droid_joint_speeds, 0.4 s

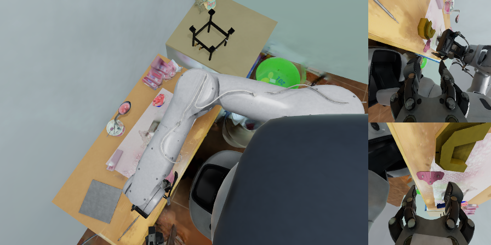R joints -1 -93 -17 -82 -6 10 81, 298 62 160, -3 -12 -99, 98 -18 0, 73. L joints 59 13 -7 -132 -46 -20 -3, 234 227 235, 49 -68 -54, 32 -44 84, 40. Camera 228 -7 972, 10 -22 -97, -90 -43 0

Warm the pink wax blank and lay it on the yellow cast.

[0.08, -0.02, -0.13, -0.03, 0.14, 0.04, -0.10, 0.39, 0.00, 0.00, 0.00, 0.00, 0.00, 0.00, 0.00, 0.67]
